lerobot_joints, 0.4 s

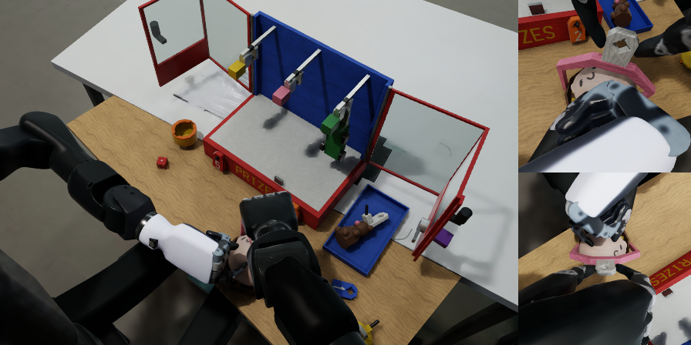R joints -70 -58 75 -31 -11 19 26, 378 -125 139, -12 10 -99, 54 84 2, 25, tips -22 106 164, -24 152 181, -27 98 112, -47 103 114, -63 103 107. L joints -48 25 -77 -17 109 -1 -7, 352 -111 75, 60 -32 -74, -32 -94 15, 32, tips 48 107 158, 49 163 163, 42 111 102, 62 113 95, 78 117 89. Camera 156 -340 821, 40 37 -84, 68 -74 0
{"right_j1.pos": -70.4, "right_j2.pos": -58.2, "right_j3.pos": 75.4, "right_j4.pos": -30.9, "right_j5.pos": -11.3, "right_j6.pos": 19.2, "right_j7.pos": 25.9, "right_grip.pos": 36, "right_thumb_x.pos": -22.2, "right_thumb_y.pos": 105.8, "right_thumb_z.pos": 163.8, "right_index_x.pos": -23.8, "right_index_y.pos": 151.9, "right_index_z.pos": 180.6, "right_middle_x.pos": -27.0, "right_middle_y.pos": 97.7, "right_middle_z.pos": 112.0, "right_ring_x.pos": -46.5, "right_ring_y.pos": 102.7, "right_ring_z.pos": 113.6, "right_little_x.pos": -63.5, "right_little_y.pos": 102.8, "right_little_z.pos": 107.3, "left_j1.pos": -47.8, "left_j2.pos": 24.7, "left_j3.pos": -77.2, "left_j4.pos": -16.6, "left_j5.pos": 108.7, "left_j6.pos": -1.0, "left_j7.pos": -6.6, "left_grip.pos": 44, "left_thumb_x.pos": 47.9, "left_thumb_y.pos": 106.6, "left_thumb_z.pos": 158.3, "left_index_x.pos": 49.5, "left_index_y.pos": 162.8, "left_index_z.pos": 162.6, "left_middle_x.pos": 41.9, "left_middle_y.pos": 110.8, "left_middle_z.pos": 102.4, "left_ring_x.pos": 61.7, "left_ring_y.pos": 113.0, "left_ring_z.pos": 95.2, "left_little_x.pos": 77.5, "left_little_y.pos": 117.3, "left_little_z.pos": 89.1}

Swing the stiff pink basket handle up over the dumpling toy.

{"right_j1.pos": -70.4, "right_j2.pos": -58.0, "right_j3.pos": 75.3, "right_j4.pos": -31.3, "right_j5.pos": -10.9, "right_j6.pos": 18.3, "right_j7.pos": 26.3, "right_grip.pos": 0, "right_thumb_x.pos": -22.2, "right_thumb_y.pos": 105.8, "right_thumb_z.pos": 163.8, "right_index_x.pos": -23.8, "right_index_y.pos": 151.5, "right_index_z.pos": 180.6, "right_middle_x.pos": -27.0, "right_middle_y.pos": 97.7, "right_middle_z.pos": 112.0, "right_ring_x.pos": -46.5, "right_ring_y.pos": 102.7, "right_ring_z.pos": 113.6, "right_little_x.pos": -63.4, "right_little_y.pos": 102.8, "right_little_z.pos": 107.1, "left_j1.pos": -48.2, "left_j2.pos": 24.8, "left_j3.pos": -77.1, "left_j4.pos": -16.9, "left_j5.pos": 107.5, "left_j6.pos": -2.0, "left_j7.pos": -7.8, "left_grip.pos": 41, "left_thumb_x.pos": 48.0, "left_thumb_y.pos": 106.2, "left_thumb_z.pos": 158.4, "left_index_x.pos": 49.5, "left_index_y.pos": 163.1, "left_index_z.pos": 162.6, "left_middle_x.pos": 41.9, "left_middle_y.pos": 110.8, "left_middle_z.pos": 102.4, "left_ring_x.pos": 61.7, "left_ring_y.pos": 113.0, "left_ring_z.pos": 95.2, "left_little_x.pos": 77.5, "left_little_y.pos": 117.3, "left_little_z.pos": 89.1}
